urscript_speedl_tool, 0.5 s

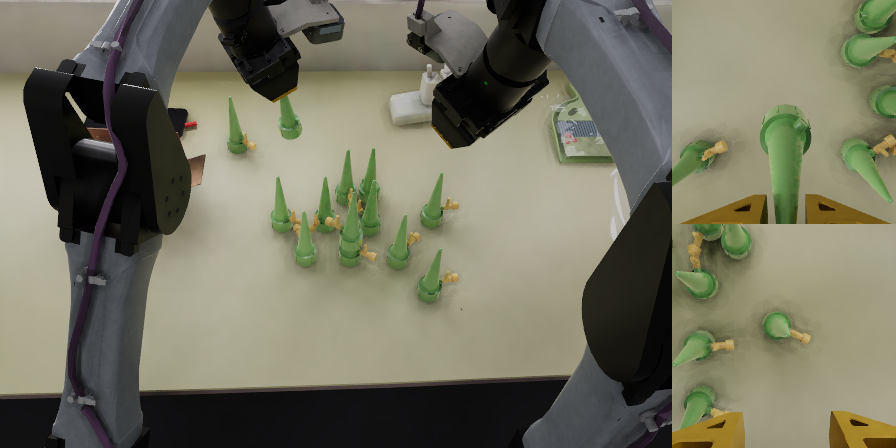R 149 484 484, -13 94 33, 77 -11 63, 26. L -60 514 573, 26 95 15, 45 2 -89, 9. Camera 705, 2 81 58, 100 -2 0

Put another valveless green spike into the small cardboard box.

speedl(in_tool([0.115, 0.021, 0.110, 0.39, -0.07, -1.11]), a=5) # right
rq_move(186) # right
speedl(in_tool([-0.197, -0.068, -0.137, 0.08, 0.64, 0.32]), a=5) # left
rq_move(255) # left
